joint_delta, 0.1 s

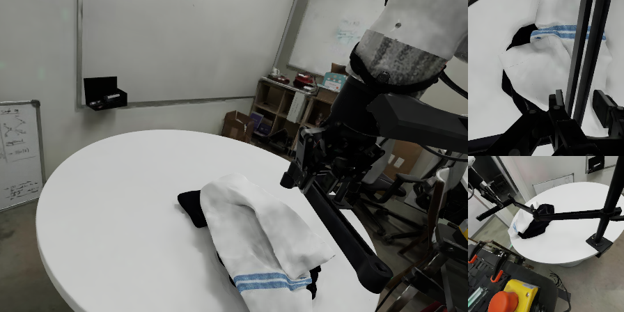R joints -1 5 11 -152 -26 161 76, 434 81 242, 11 -10 -99, 66 75 0, 36. Camera 383 453 408, 44 -80 -41, -78 -56 27

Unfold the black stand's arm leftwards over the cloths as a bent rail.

R498447518493568460442541
